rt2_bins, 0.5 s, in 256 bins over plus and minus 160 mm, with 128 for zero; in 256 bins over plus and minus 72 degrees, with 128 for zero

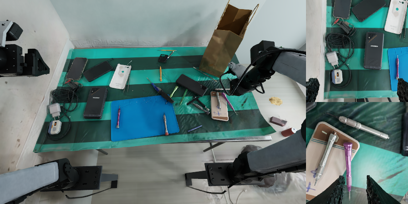R 327 -374 79, 16 -3 -99, 33 -94 8, 29. L 270 352 300, 44 -2 -90, 2 -100 3, 93. Camera -5 14 609, 48 -3 -88, -3 -100 1

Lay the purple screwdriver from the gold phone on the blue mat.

0 128 129 122 129 130 128 180 128 128 129 128 127 128 1
